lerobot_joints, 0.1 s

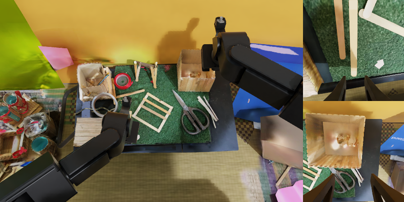R joints -75 22 83 -72 -78 -51 69, 600 -142 215, 31 -3 -95, -1 -100 3, 50. L joints 40 -26 -65 87 51 41 -76, 444 137 38, 12 -4 -99, -18 -98 2, 25. Camera 174 66 846, 44 -2 -90, -3 -100 2
{"right_j1.pos": -74.9, "right_j2.pos": 21.6, "right_j3.pos": 83.4, "right_j4.pos": -72.4, "right_j5.pos": -77.9, "right_j6.pos": -50.7, "right_j7.pos": 68.5, "right_grip.pos": 50, "left_j1.pos": 39.7, "left_j2.pos": -26.4, "left_j3.pos": -64.9, "left_j4.pos": 86.9, "left_j5.pos": 51.5, "left_j6.pos": 41.4, "left_j7.pos": -76.0, "left_grip.pos": 25}

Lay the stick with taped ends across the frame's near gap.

{"right_j1.pos": -74.9, "right_j2.pos": 21.6, "right_j3.pos": 83.4, "right_j4.pos": -72.4, "right_j5.pos": -77.9, "right_j6.pos": -50.7, "right_j7.pos": 68.5, "right_grip.pos": 50, "left_j1.pos": 39.7, "left_j2.pos": -26.3, "left_j3.pos": -65.0, "left_j4.pos": 86.5, "left_j5.pos": 51.6, "left_j6.pos": 41.2, "left_j7.pos": -75.9, "left_grip.pos": 25}
